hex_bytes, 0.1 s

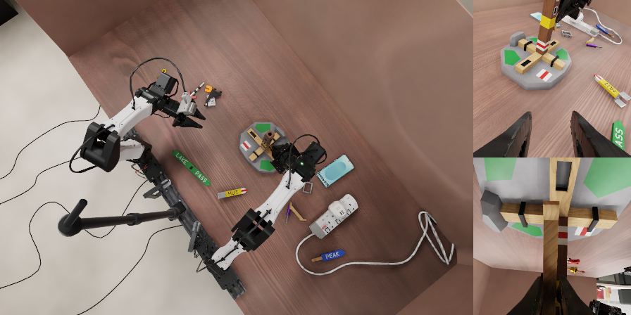R 139 1277 219, -40 76 51, -74 6 -67, 9. L -130 1250 315, 85 38 -36, -29 -22 -93, 33. Camera 1406, 0 99 15, 100 0 0

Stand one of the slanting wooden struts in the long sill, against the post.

8007FF7FB7F68037FFFFF8047FF7FF809804812A85
